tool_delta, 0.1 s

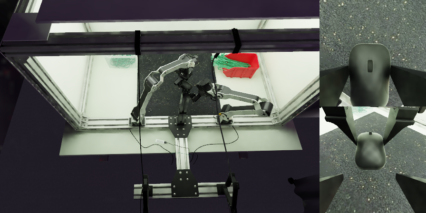R 224 1238 750, -50 70 50, 70 -1 71, 88. L 156 1252 820, 0 100 0, 70 0 71, 64. Camera 1389, 0 89 46, 100 0 0

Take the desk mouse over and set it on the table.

R504500506 L500500500500500500459
